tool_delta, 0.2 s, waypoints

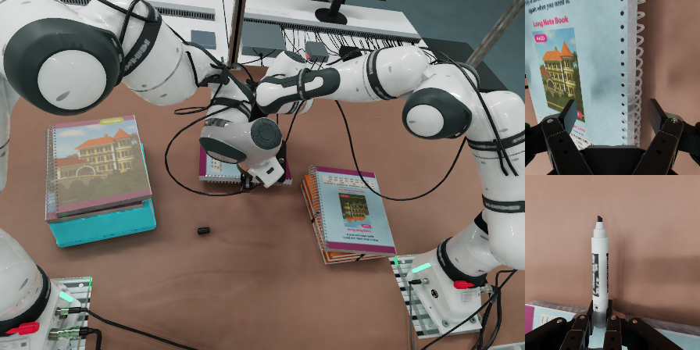R 76 842 822, -33 94 -2, 94 33 3, 16. L 91 801 620, -1 92 39, 4 39 -92, 78. Camera 865, 15 78 61, 98 -18 0

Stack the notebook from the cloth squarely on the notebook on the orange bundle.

R470504499498495501484 L501473495511518483494
